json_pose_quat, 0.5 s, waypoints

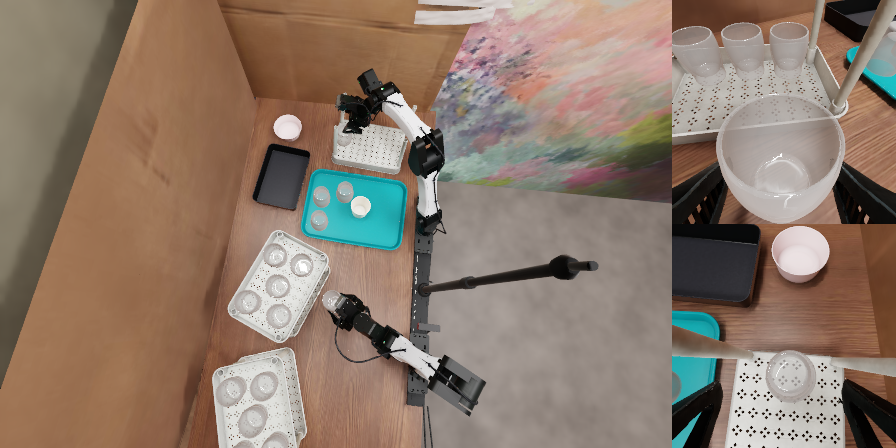R 352 -595 194, 58 0 -81, 0 -100 1, 82. L 313 81 102, 74 -43 -52, -50 -87 1, 70. Camera 314 125 1310, 3 -27 -96, -99 -11 0
{"right": {"position": [0.352, -0.595, 0.194], "rotation": [0.002, 0.952, 0.003, 0.305], "gripper": 0.082}, "left": {"position": [0.313, 0.081, 0.102], "rotation": [0.131, 0.843, -0.222, 0.473], "gripper": 0.070}}

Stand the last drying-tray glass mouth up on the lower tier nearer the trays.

{"right": {"position": [0.334, -0.603, 0.161], "rotation": [-0.001, 0.966, -0.017, 0.256]}, "left": {"position": [0.327, 0.080, 0.124], "rotation": [0.132, 0.830, -0.211, 0.498], "gripper": 0.052}}
